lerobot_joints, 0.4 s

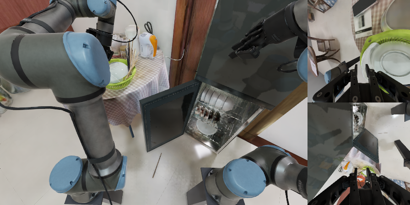R joints -66 -49 -109 -74 97 140, 334 -270 1006, 49 35 -80, -83 46 -30, 32. L joints -85 -109 -72 -115 107 -57, 513 300 802, -43 26 -86, 73 -46 -50, 30. Camera -111 -2 1273, 63 2 -78, 2 -100 0
{"right_j1.pos": -66.0, "right_j2.pos": -48.6, "right_j3.pos": -108.9, "right_j4.pos": -74.3, "right_j5.pos": 97.3, "right_j6.pos": 140.2, "right_grip.pos": 36, "left_j1.pos": -84.9, "left_j2.pos": -109.2, "left_j3.pos": -72.3, "left_j4.pos": -114.9, "left_j5.pos": 106.7, "left_j6.pos": -57.4, "left_grip.pos": 34}

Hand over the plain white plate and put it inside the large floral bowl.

{"right_j1.pos": -66.0, "right_j2.pos": -48.6, "right_j3.pos": -108.9, "right_j4.pos": -74.3, "right_j5.pos": 97.3, "right_j6.pos": 140.2, "right_grip.pos": 36, "left_j1.pos": -84.7, "left_j2.pos": -108.6, "left_j3.pos": -74.1, "left_j4.pos": -113.6, "left_j5.pos": 106.8, "left_j6.pos": -57.2, "left_grip.pos": 34}
